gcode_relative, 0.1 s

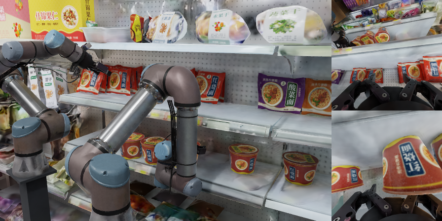R 622 -137 114, 96 20 -21, -17 97 17, 88. L 373 241 448, 83 2 -55, -2 100 0, 87. Camera -473 -996 632, 70 68 -24, 70 -72 0

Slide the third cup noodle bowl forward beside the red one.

T1 G91 G1 X-4.0 Y-1.5 Z-0.2
